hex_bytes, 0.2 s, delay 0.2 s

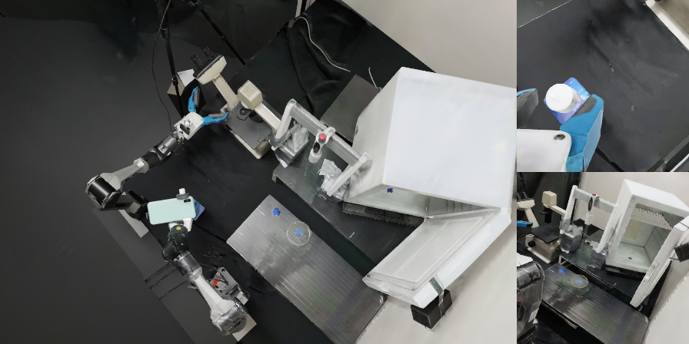R -276 1369 161, -3 79 61, 99 -4 10, 70. Camera 1409, 0 98 21, 100 0 0

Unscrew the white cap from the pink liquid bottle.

80C7F88447F97F680883F
